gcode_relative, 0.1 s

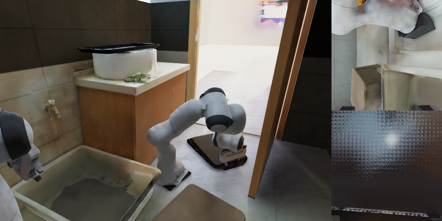R -347 -711 31, -1 0 -100, -64 -77 0, 78. L 286 149 353, -83 3 -55, 55 -2 -83, 54. Camera -418 477 864, 40 -83 -38, -90 -44 0

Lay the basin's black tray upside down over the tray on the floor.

T1 G91 G1 X0.2 Y-1.7 Z0.1 A0.0 B0.0 C0.1 S77.7
